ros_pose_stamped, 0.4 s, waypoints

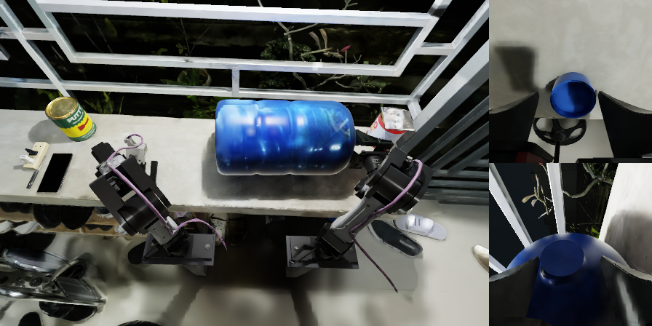R 361 -363 117, 99 2 -14, -14 4 -99, 87. L 208 397 23, 42 0 -91, 0 -100 0, 87. Camera -163 34 870, 49 0 -87, 2 -100 2
right_pose: {position: {x: 0.3611, y: -0.3631, z: 0.1171}, orientation: {x: -0.530, y: 0.538, z: -0.449, w: 0.478}}
right_gripper: {position: 0.0870}
left_pose: {position: {x: 0.2080, y: 0.3966, z: 0.0226}, orientation: {x: -0.977, y: 0.002, z: -0.214, w: 0.001}}
left_gripper: {position: 0.0870}

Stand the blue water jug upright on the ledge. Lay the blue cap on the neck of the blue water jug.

right_pose: {position: {x: 0.3678, y: -0.3696, z: 0.1248}, orientation: {x: -0.527, y: 0.532, z: -0.460, w: 0.476}}
left_pose: {position: {x: 0.2052, y: 0.3923, z: 0.0174}, orientation: {x: -0.978, y: 0.001, z: -0.206, w: -0.006}}
